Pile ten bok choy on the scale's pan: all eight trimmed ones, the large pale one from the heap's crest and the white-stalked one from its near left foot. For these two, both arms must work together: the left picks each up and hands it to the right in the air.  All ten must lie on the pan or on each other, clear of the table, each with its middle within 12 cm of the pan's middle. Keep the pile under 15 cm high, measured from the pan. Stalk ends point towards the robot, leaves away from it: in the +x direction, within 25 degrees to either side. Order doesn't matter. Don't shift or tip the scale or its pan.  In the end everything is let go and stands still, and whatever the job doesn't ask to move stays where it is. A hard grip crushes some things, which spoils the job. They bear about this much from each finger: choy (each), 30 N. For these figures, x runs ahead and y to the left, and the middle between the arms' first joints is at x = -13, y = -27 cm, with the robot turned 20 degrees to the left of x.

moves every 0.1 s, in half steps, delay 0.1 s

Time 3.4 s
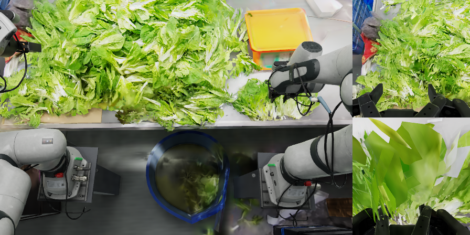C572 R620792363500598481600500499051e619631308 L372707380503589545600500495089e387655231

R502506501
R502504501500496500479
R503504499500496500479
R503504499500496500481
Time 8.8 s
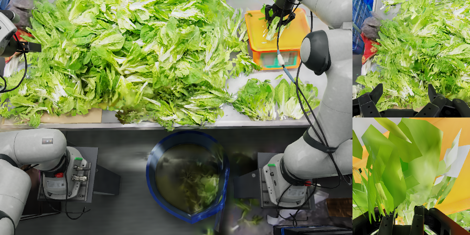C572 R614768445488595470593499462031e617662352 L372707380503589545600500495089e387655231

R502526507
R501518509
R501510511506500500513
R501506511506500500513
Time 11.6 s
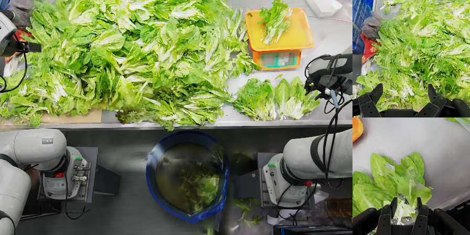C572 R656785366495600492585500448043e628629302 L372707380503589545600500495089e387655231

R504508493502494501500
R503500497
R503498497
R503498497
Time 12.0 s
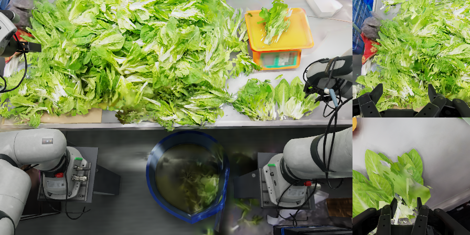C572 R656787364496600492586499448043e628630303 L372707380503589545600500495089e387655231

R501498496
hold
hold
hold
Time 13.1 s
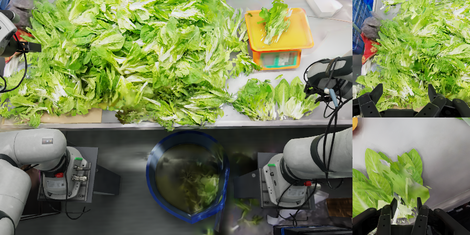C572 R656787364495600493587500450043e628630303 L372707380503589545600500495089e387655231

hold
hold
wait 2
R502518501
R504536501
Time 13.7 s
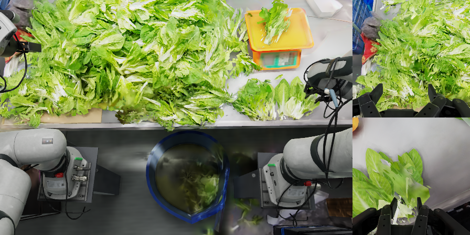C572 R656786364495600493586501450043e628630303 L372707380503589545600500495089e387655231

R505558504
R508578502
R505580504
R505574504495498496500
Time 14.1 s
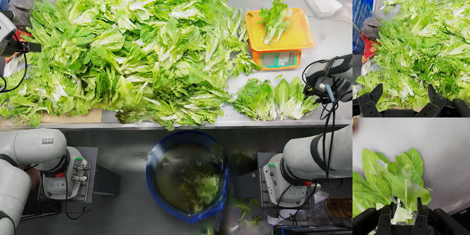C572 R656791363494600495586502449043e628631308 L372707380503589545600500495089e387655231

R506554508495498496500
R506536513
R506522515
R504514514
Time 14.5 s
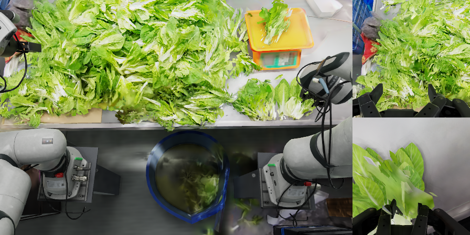C572 R656798362495600493586501449043e629634316 L372707380503589545600500495089e387655231

R501510511498498499479
R499510510498498499479
R499510510498498499482
R499510510498498499492
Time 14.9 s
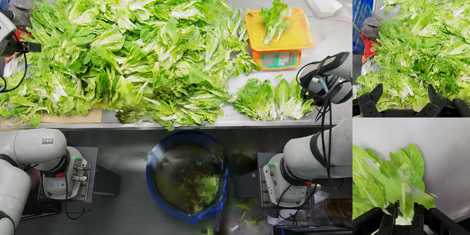C572 R656798363495600493586500449026e629634316 L372707380503589545600500495089e387655231

R499510508
R499510508
R501510509
R501510509
R502508507
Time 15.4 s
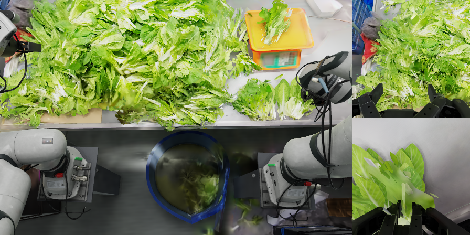C572 R656798363495600493586500449022e629634317 L372707380503589545600500495089e387655231

R503506505
R503504505
R501502504
R501502504
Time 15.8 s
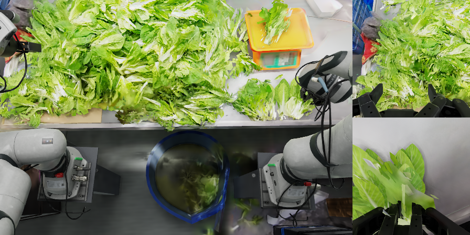C572 R656799363495600492586500449022e629635318 L372707380503589545600500495089e387655231

R501502504
R501500504500500500506
R501500504500500500506
R501500503500500500505
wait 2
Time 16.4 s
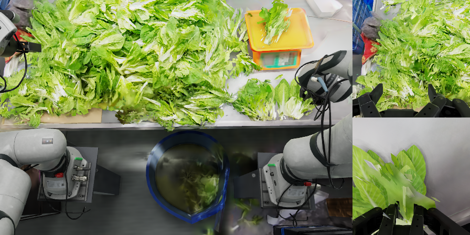C572 R656799364496600492587500450029e629635319 L372707380503589545600500495089e387655231

hold
hold
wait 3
R498498499500502500493
R498498499500500500493
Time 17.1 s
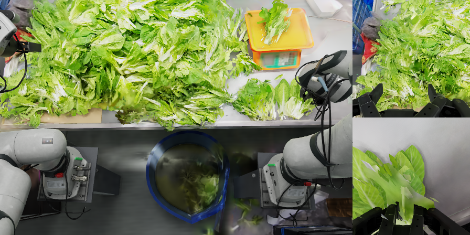C572 R656799364496600492586500450028e629635319 L372707380503589545600500495089e387655231

R498498499500500500494
hold
hold
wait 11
R498478499
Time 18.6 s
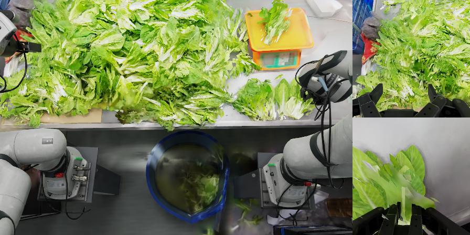C572 R656799364496600492586500449022e629635318 L372707380503589545600500495089e387655231

R498458499
R498424508
R494396517
R490368539501500503500
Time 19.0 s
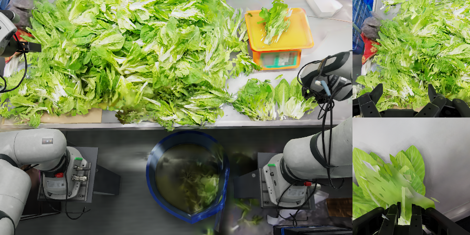C572 R657794365497600491587498450022e628633313 L372707380503589545600500495089e387655231

R486350556503498503500
R487342580501496503500
R486344594501494503500
R486368615499492502500
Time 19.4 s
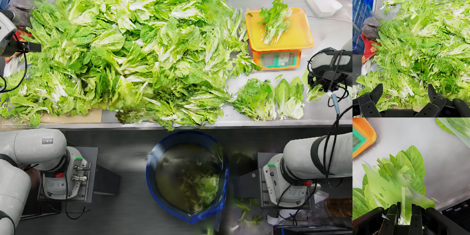C572 R655774372496600492587500451022e627628296 L372707380503589545600500495089e387655231

R483396631497492501500
R480438653494490500500
R475474673493488502500
R474504691491488503500
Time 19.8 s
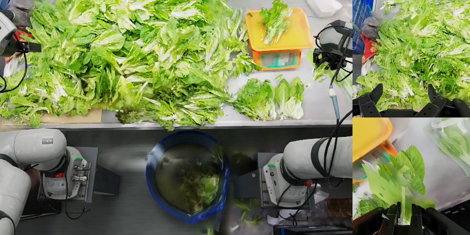C572 R653755389496600494589501455022e626628295 L372707380503589545600500495089e387655231

R474524704489486503500
R476538703489484503500
R478546699491484503500
R482560673490486505500
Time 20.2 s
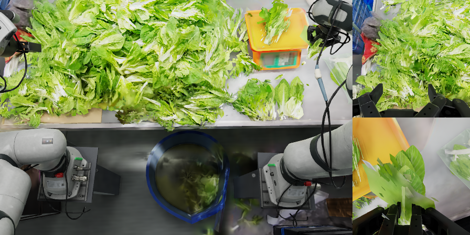C572 R649753414497600493591499458022e624633314 L372707380503589545600500495089e387655231

R483570648492486506500
R488576610492488506500
R489580580494492506500
R489564553496494507500
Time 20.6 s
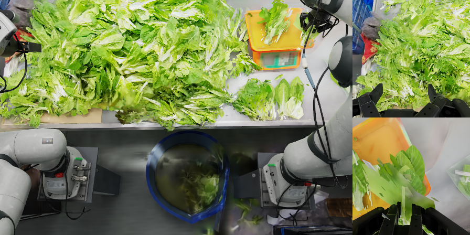C572 R648759432498600490592498462022e623642332 L372707380503589545600500495089e387655231

R491546535498494508500
R490530524498494508500
R489520520498494508500
R488518517498494508500
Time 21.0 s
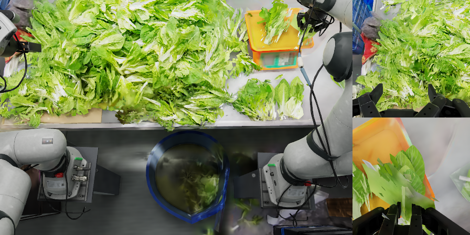C572 R648763436499599489593497462022e623646337 L372707380503589545600500495089e387655231

R489522515498494508500
R492522512498496506500
R495520509
R498512506
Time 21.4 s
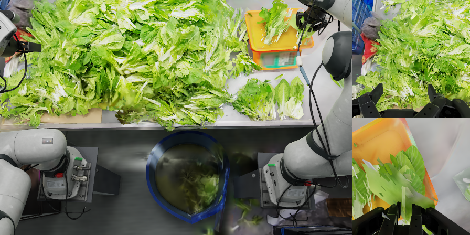C572 R647765437496599489593499464022e623647339 L372707380503589545600500495089e387655231

R499502502
R500496500
R499492497
R499494497
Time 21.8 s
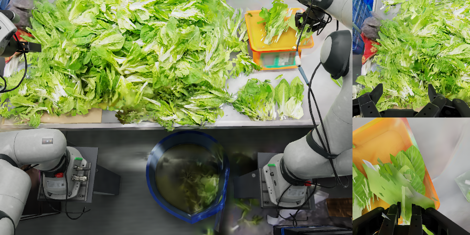C572 R647767438496599488593500465022e623649340 L372707380503589545600500495089e387655231

R499496496
R499496496
R499496496
R499496496
R499496496
R500496494
R500498494
R500500494
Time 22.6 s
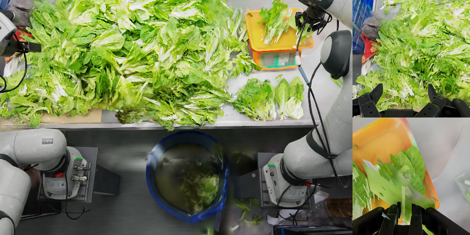C572 R647766438496599488593500464022e623649340 L372707380503589545600500495089e387655231

R499502496
R497502495
R499502496
hold
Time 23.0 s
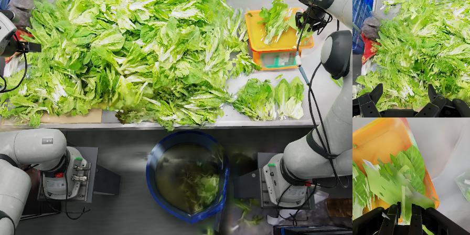C572 R647766438496599488593500464022e623649340 L372707380503589545600500495089e387655231

hold
hold
hold
hold
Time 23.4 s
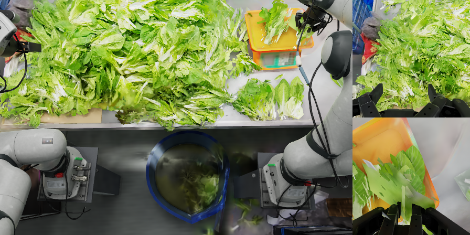C572 R647766437495599488593500464022e623648340 L372707380503589545600500495089e387655231

R501514504
R500528506
R499534508
R503538511
R504532514
R504526514
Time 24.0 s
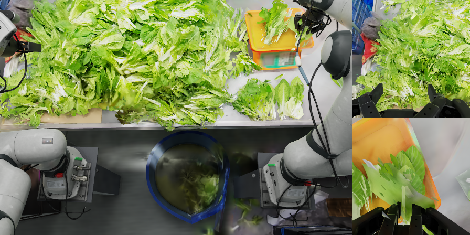C572 R646768436495599487593500464022e623649340 L372707380503589545600500495089e387655231

R503518516503500499513
R503514516503500499513
R504514514503500499511
R504512514
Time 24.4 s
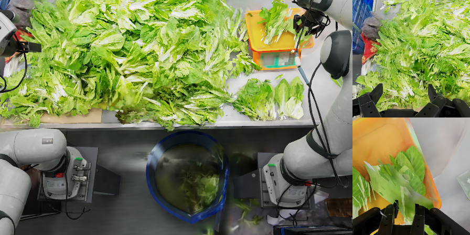C572 R646769436496599487594500465034e623649340 L372707380503589545600500495089e387655231

R505490512
R503468511
R504442495
R503424478
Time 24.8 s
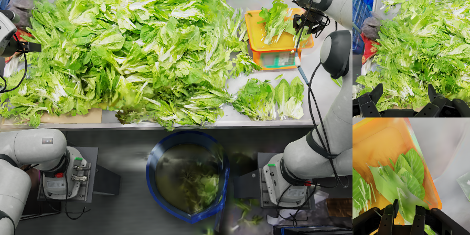C572 R646769438496599489594500465035e623649340 L372707380503589545600500495089e387655231

R501424433500498500500
R501430393
R499460346496494499509
R496486318499492497509
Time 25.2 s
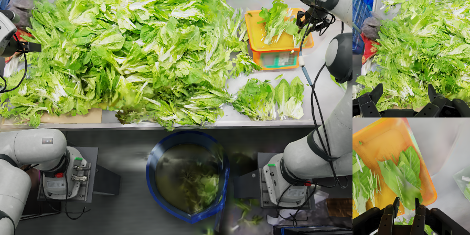C572 R646761433495599490593501465035e623643333 L372707380503589545600500495089e387655231

R494514305501490498507
R490534299503488497500
R490546299503488497500
R488552303505486497500
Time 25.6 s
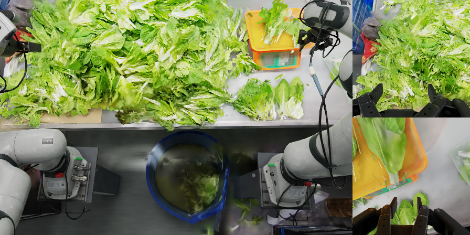C572 R646764409496599489594500467044e624634318 L372707380503589545600500495089e387655231

R487556313504486499500
R489558326506488500500
R491560352506490500500
R495564374506490500500
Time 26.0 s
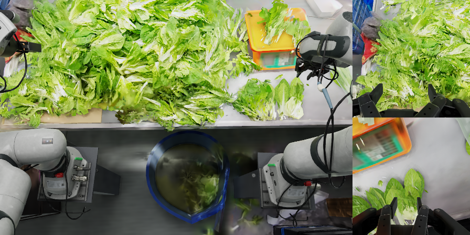C572 R644775383497599489596499471043e624630305 L372707380503589545600500495089e387655231

R498560409504492499500
R502556435504494499500
R505534464503494499500
R509518484
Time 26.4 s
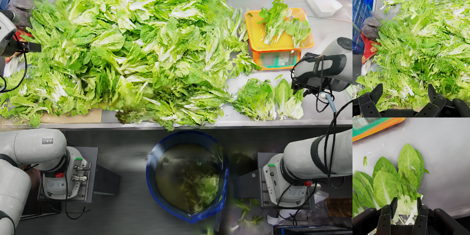C572 R642785369497600491596500472043e625629302 L372707380503589545600500495089e387655231

R509506497
R512500502
R511498504
R512498502
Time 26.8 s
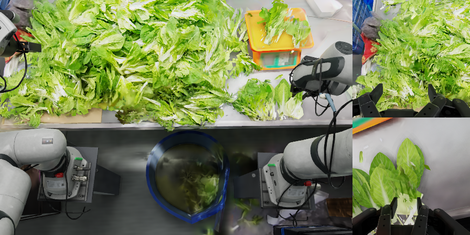C572 R642787367498600491596500473043e625629303 L372707380503589545600500495089e387655231

R510498501
R508498502
R503498503
hold
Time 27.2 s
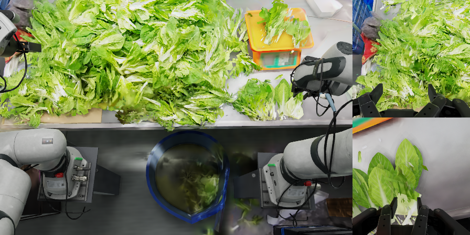C572 R643787367498600491597500474043e625629303 L372707380503589545600500495089e387655231

hold
hold
hold
hold
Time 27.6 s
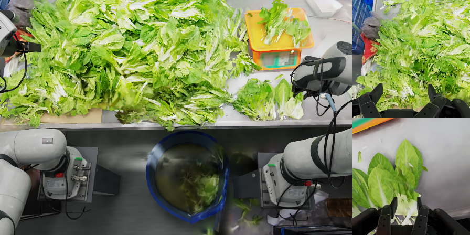C572 R644787368498600491597500475043e625629303 L372707380503589545600500495089e387655231

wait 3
R500518500
R501536503500502500500
R501556504
R499574504
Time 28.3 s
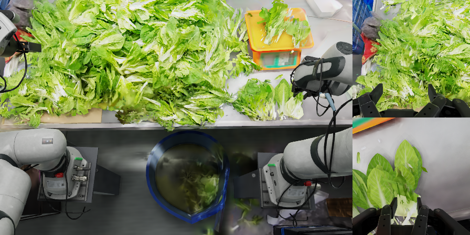C572 R644788368498600492597500474043e625630305 L372707380503589545600500495089e387655231

R496572505
R496566505
R496546507
R498528508
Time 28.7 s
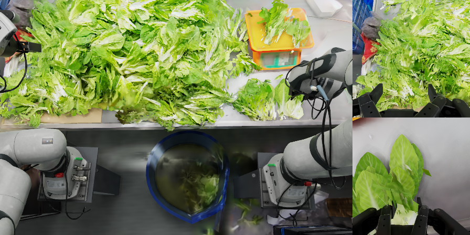C572 R644797367498600491597499474043e625633315 L372707380503589545600500495089e387655231

R498512506
R496504505
R496500501501502503479
R497500497502502501479
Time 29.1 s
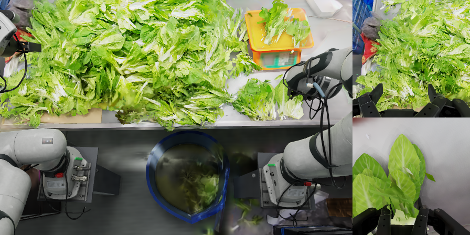C572 R644799368498600491597499474042e624635319 L372707380503589545600500495089e387655231

R499500496500502500481
R499500496500500500492
R500500494
R500500494
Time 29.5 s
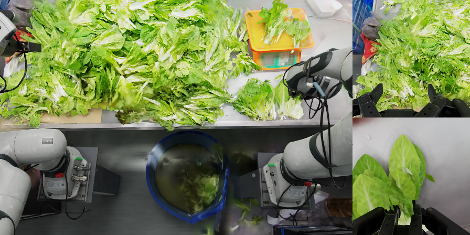C572 R644799368498600491596500473022e624635319 L372707380503589545600500495089e387655231

R500500494
R500500494
R500500494
R499500496
R499500496
R499500496
R499498497
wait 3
R498476499
R498454499
R498414508
R495376515
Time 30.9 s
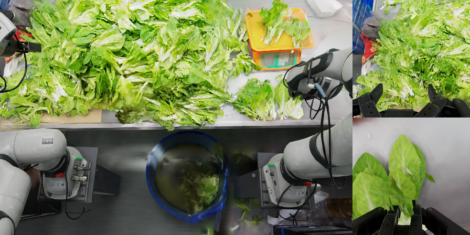C572 R644798368499600491597499475022e625634316 L372707380503589545600500495089e387655231

R490340532501508503500
R485314548501508503500
R482316570502510501500
R480326586502510501500
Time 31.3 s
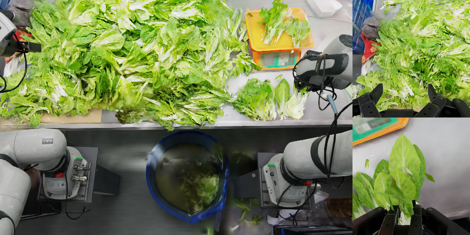C572 R644779373498600492597500475022e625629300 L372707380503589545600500495089e387655231

R478366615501510498500
R474404639498508499500
R469450667494508498500
R467482687492510499500
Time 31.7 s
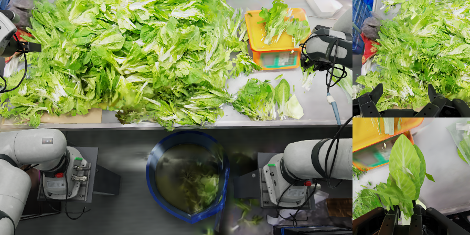C572 R642758388498600496596501473022e624628292 L372707380503589545600500495089e387655231

R466506703490510499500
R467518712490510499500
R467526712490510499500
R468528708492510499500
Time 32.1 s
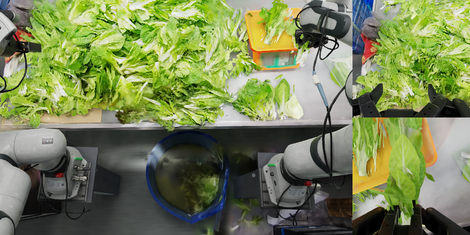C572 R638755414498600497595501470022e622632311 L372707380503589545600500495089e387655231

R470538682492510499500
R472548657492510499500
R478558615491508501500
R482562582493506502500
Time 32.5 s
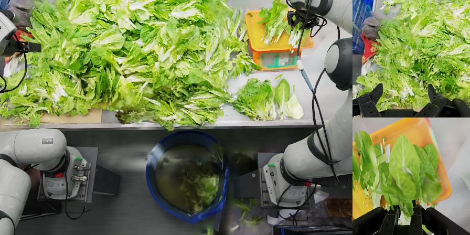C572 R635759437498600496595500468022e620642331 L372707380503589545600500495089e387655231

R485546552493506502500
R486526531496506501500
R487508521496506501500
R487498515497506501500
